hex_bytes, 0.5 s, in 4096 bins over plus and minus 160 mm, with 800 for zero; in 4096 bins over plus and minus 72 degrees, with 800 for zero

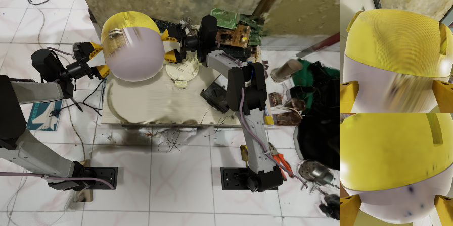R -23 523 424, -98 -1 -19, 1 100 -7, 94. L -261 511 366, 82 11 56, 7 -99 9, 94. Camera 644, 0 96 27, 100 0 0

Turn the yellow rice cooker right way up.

8718576B681B84980B0008E381073180386880B000
